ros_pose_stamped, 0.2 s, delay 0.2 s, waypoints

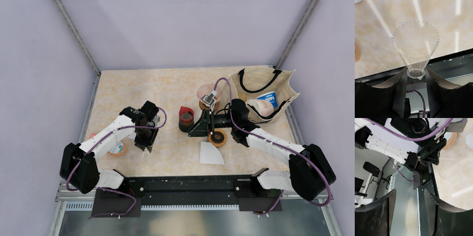R 178 -10 242, -4 100 -3, 60 0 -80, 47. L 163 188 104, 4 -8 -100, -27 -96 7, 29. Camera -172 16 942, 51 4 -86, 0 -100 -4
right_pose: {position: {x: 0.1779, y: -0.0095, z: 0.2421}, orientation: {x: -0.677, y: -0.240, z: -0.208, w: 0.664}}
right_gripper: {position: 0.0473}
left_pose: {position: {x: 0.1628, y: 0.1884, z: 0.1044}, orientation: {x: 0.989, y: -0.138, z: 0.024, w: 0.038}}
left_gripper: {position: 0.0291}

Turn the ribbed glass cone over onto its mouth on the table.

right_pose: {position: {x: 0.1775, y: -0.0086, z: 0.2424}, orientation: {x: -0.675, y: -0.245, z: -0.203, w: 0.666}}
right_gripper: {position: 0.0482}
left_pose: {position: {x: 0.1566, y: 0.1998, z: 0.0927}, orientation: {x: 0.992, y: -0.127, z: 0.011, w: 0.005}}
left_gripper: {position: 0.0000}
